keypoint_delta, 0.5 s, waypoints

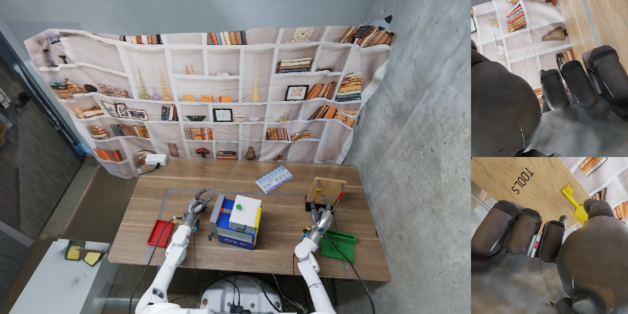R 419 1142 658, -14 9 99, -99 0 -14, 32, tips -55 -136 238, -53 -178 238, -21 -135 138, -1 -137 134, 13 -143 127. L -152 1189 710, 93 -15 34, -21 54 81, 96, tips -79 111 218, -85 225 217, -33 154 123, -15 157 118, 1 164 112. Camera 1343, -1 77 64, 100 1 0

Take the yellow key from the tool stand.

R500502536469498497533498506t509487494i507516494
